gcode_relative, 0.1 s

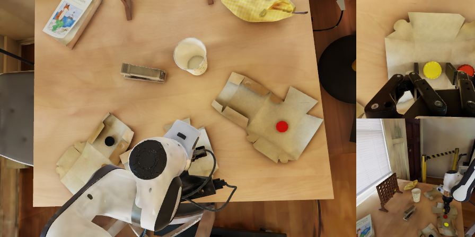R 448 -20 12, 0 1 -100, -29 96 1, 51. Camera 459 -200 848, 12 24 -96, 2 -97 -24

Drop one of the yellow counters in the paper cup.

G91 G1 X0.4 Y0.2 Z0.7 A0.2 B0.0 C0.0 S10.0
